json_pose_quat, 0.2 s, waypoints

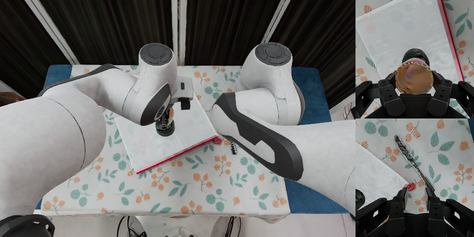R 495 -151 167, 0 -1 -100, -44 -90 1, 30. L 515 82 135, 0 0 -100, -100 -6 0, 54. Camera 200 31 873, 38 1 -93, 2 -100 0
{"right": {"position": [0.495, -0.151, 0.167], "rotation": [0.003, 0.974, -0.229, -0.002], "gripper": 0.030}, "left": {"position": [0.515, 0.082, 0.135], "rotation": [0.000, 0.730, -0.684, 0.000], "gripper": 0.054}}

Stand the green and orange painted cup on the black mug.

{"left": {"position": [0.512, 0.085, 0.134], "rotation": [0.000, 0.730, -0.683, -0.001], "gripper": 0.014}}
